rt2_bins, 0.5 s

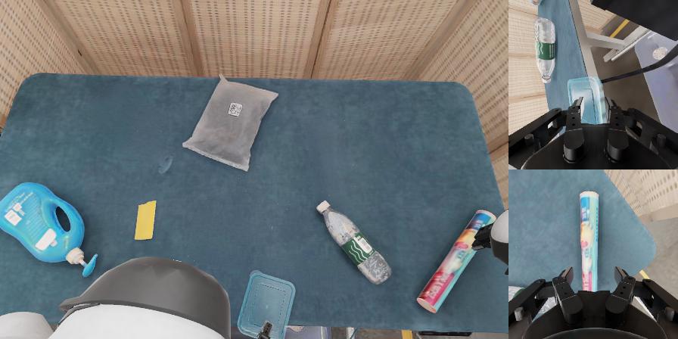R 323 -494 146, -1 -1 -100, -57 -82 1, 68. L 106 -44 12, 77 -29 -57, -54 19 -82, 34. Camera 168 -4 834, 38 4 -93, 14 -99 1

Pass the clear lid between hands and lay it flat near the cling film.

0 128 128 128 128 128 128 57 127 128 129 128 128 128 255
